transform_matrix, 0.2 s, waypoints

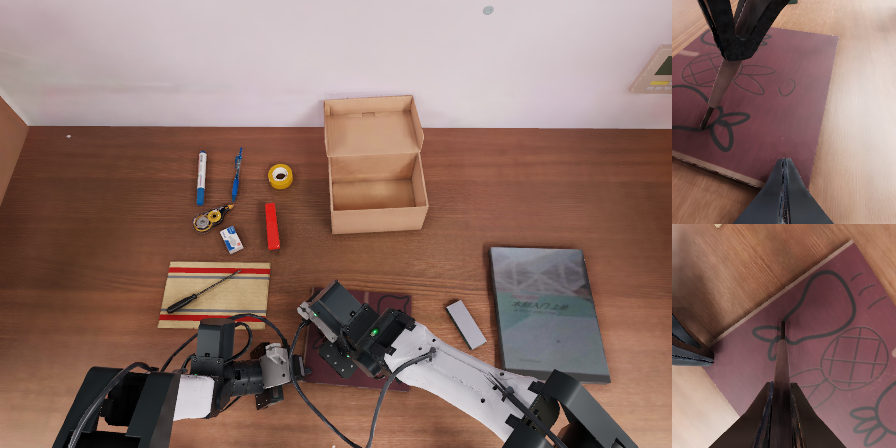R 236 34 68, 21 28 -94, 77 -64 -2, 11. L 192 94 20, 20 -84 -50, -97 -22 -1, 0. Camera 28 17 921, 46 3 -89, 2 -100 -2
right matrix: 0.602 0.769 0.214 0.236 0.717 -0.639 0.280 0.034 0.352 -0.015 -0.936 0.068; gripper: 0.011
left matrix: 0.108 -0.975 0.195 0.192 -0.493 -0.223 -0.841 0.094 0.863 -0.005 -0.505 0.020; gripper: 0.000

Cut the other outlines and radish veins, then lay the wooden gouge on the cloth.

right matrix: 0.631 0.740 0.232 0.256 0.697 -0.673 0.248 0.036 0.339 0.006 -0.941 0.062; gripper: 0.000
left matrix: 0.195 -0.964 0.181 0.176 -0.563 -0.261 -0.784 0.104 0.803 0.051 -0.593 -0.003
